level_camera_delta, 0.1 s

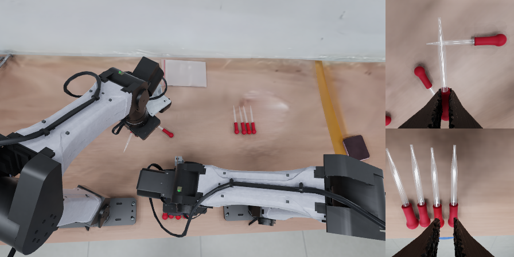R 34 678 13, 0 98 -18, 100 0 -2, 17. L -86 657 223, 2 100 3, 76 0 -65, 9. Camera 717, 8 94 32, 100 -9 0

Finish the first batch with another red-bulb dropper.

R497470536504485501499 L464463500497477502492
